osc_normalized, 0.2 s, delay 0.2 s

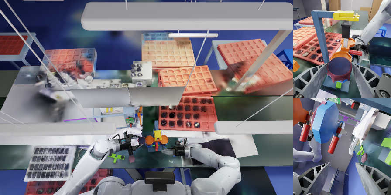R 259 -70 113, -5 99 9, 36 11 -93, 45. L 290 85 269, 31 -85 -44, -94 -34 0, 45. Camera 30 56 1284, 49 0 -87, 1 -100 1

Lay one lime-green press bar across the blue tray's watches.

[0.117, -0.064, -0.088, -0.125, -0.460, 0.075, -0.06, -0.005, -0.004, 0.007, -0.005, 0.002, 0.004, 0.99]
